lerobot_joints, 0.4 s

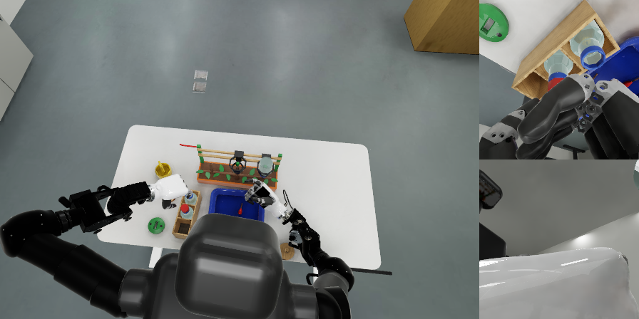R joints 22 -12 39 52 -42 40 44, 357 -58 203, -10 54 84, 90 41 -16, 66, tips -37 117 193, -32 202 194, -41 131 146, -61 134 136, -82 139 129. L joints -77 67 12 -115 103 -4 -3, 309 187 162, -30 -27 -91, 65 -76 0, 45, tips 52 106 186, 55 185 196, 56 125 144, 76 130 135, 97 134 126. Camera -5 -34 1180, 44 2 -90, 8 -100 2
{"right_j1.pos": 22.2, "right_j2.pos": -11.9, "right_j3.pos": 39.0, "right_j4.pos": 52.2, "right_j5.pos": -42.4, "right_j6.pos": 40.4, "right_j7.pos": 44.0, "right_grip.pos": 71, "right_thumb_x.pos": -36.7, "right_thumb_y.pos": 117.1, "right_thumb_z.pos": 193.2, "right_index_x.pos": -32.0, "right_index_y.pos": 202.2, "right_index_z.pos": 194.0, "right_middle_x.pos": -41.3, "right_middle_y.pos": 130.6, "right_middle_z.pos": 145.7, "right_ring_x.pos": -61.4, "right_ring_y.pos": 133.7, "right_ring_z.pos": 136.2, "right_little_x.pos": -82.3, "right_little_y.pos": 139.4, "right_little_z.pos": 128.5, "left_j1.pos": -77.0, "left_j2.pos": 66.9, "left_j3.pos": 11.8, "left_j4.pos": -115.1, "left_j5.pos": 103.0, "left_j6.pos": -4.1, "left_j7.pos": -2.9, "left_grip.pos": 46, "left_thumb_x.pos": 51.9, "left_thumb_y.pos": 105.6, "left_thumb_z.pos": 185.6, "left_index_x.pos": 55.2, "left_index_y.pos": 184.6, "left_index_z.pos": 196.3, "left_middle_x.pos": 55.8, "left_middle_y.pos": 124.6, "left_middle_z.pos": 143.6, "left_ring_x.pos": 76.4, "left_ring_y.pos": 129.7, "left_ring_z.pos": 134.6, "left_little_x.pos": 96.7, "left_little_y.pos": 133.7, "left_little_z.pos": 125.5}

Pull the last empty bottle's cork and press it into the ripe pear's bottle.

{"right_j1.pos": 22.1, "right_j2.pos": -11.8, "right_j3.pos": 39.1, "right_j4.pos": 52.2, "right_j5.pos": -42.4, "right_j6.pos": 40.4, "right_j7.pos": 44.0, "right_grip.pos": 77, "right_thumb_x.pos": -36.7, "right_thumb_y.pos": 117.2, "right_thumb_z.pos": 193.2, "right_index_x.pos": -32.0, "right_index_y.pos": 202.1, "right_index_z.pos": 194.0, "right_middle_x.pos": -41.3, "right_middle_y.pos": 130.6, "right_middle_z.pos": 145.7, "right_ring_x.pos": -61.4, "right_ring_y.pos": 133.7, "right_ring_z.pos": 136.2, "right_little_x.pos": -82.3, "right_little_y.pos": 139.4, "right_little_z.pos": 128.5, "left_j1.pos": -73.5, "left_j2.pos": 62.9, "left_j3.pos": 13.8, "left_j4.pos": -115.0, "left_j5.pos": 105.4, "left_j6.pos": -1.5, "left_j7.pos": 2.1, "left_grip.pos": 52, "left_thumb_x.pos": 51.9, "left_thumb_y.pos": 106.4, "left_thumb_z.pos": 185.6, "left_index_x.pos": 55.2, "left_index_y.pos": 184.2, "left_index_z.pos": 196.3, "left_middle_x.pos": 55.8, "left_middle_y.pos": 124.6, "left_middle_z.pos": 143.6, "left_ring_x.pos": 76.4, "left_ring_y.pos": 129.7, "left_ring_z.pos": 134.6, "left_little_x.pos": 96.7, "left_little_y.pos": 133.7, "left_little_z.pos": 125.5}
